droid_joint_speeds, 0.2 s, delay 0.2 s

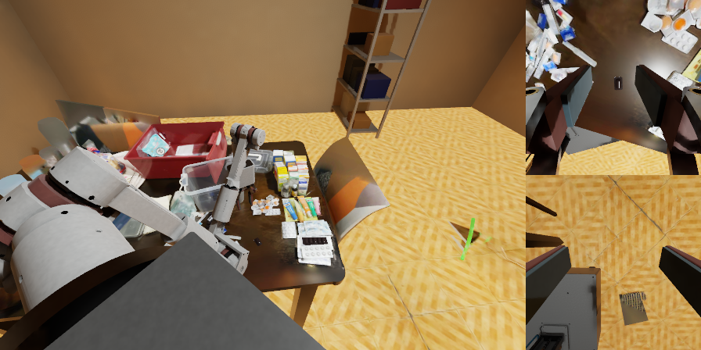R joints 112 -72 -80 -117 23 125 1, 447 -400 165, 27 3 -96, 1 -100 -3, 78. L joints -110 -97 86 -119 12 139 -58, 465 448 171, -1 0 -100, 93 -37 -1, 43. Torso joints 631. Base. Head 40 41. Camera 100 34 806, 56 49 -67, 64 -77 -2

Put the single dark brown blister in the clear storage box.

[0.00, 0.00, 0.00, 0.00, 0.00, 0.00, 0.00, 0.00, 0.36, -0.21, 0.15, 0.08, 0.13, -0.43, -0.20, 0.46, 0.000, 0.000, 0.000, 0.00, 0.00, 0.00]
